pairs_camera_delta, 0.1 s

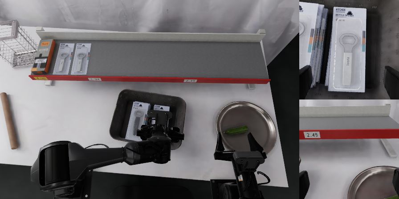R 298 130 704, 1 -82 58, 100 0 -2, 98. L 40 115 771, 5 -10 99, 100 8 -4, 84. Camera 881, -1 -40 -92

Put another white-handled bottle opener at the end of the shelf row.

R: position x=+0 y=+0 z=+0 | L: position x=+0 y=-2 z=+13 rotation rx=+0.0 ry=+0.3 rz=+0.7 grip=+1
